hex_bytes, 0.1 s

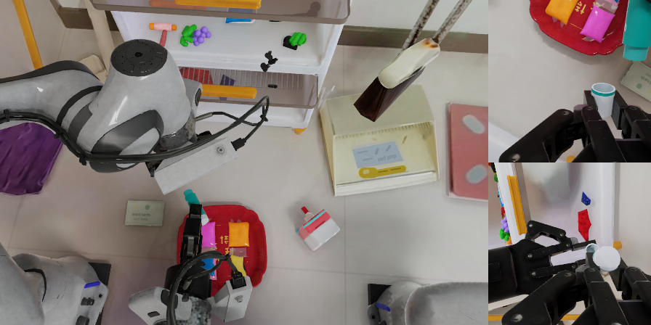R -90 740 157, 3 33 94, -11 94 -33, 20. L -113 771 254, 5 99 -11, -88 -1 -47, 22. Camera 973, 0 94 33, 100 0 0

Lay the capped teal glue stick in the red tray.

800800800800800800FFE7FA7FF8017F68007FDFFF
